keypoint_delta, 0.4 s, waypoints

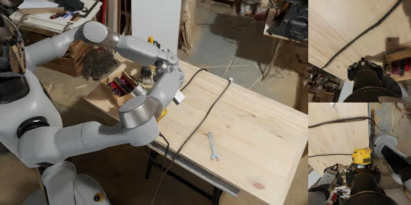R -21 1051 865, -30 92 27, -67 0 -74, 69. L 29 1163 1108, -7 92 39, -98 2 -22, 16. Camera 1185, 0 76 65, 100 0 0

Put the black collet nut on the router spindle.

R500500500473500470528500531 L493450484522503500490502492
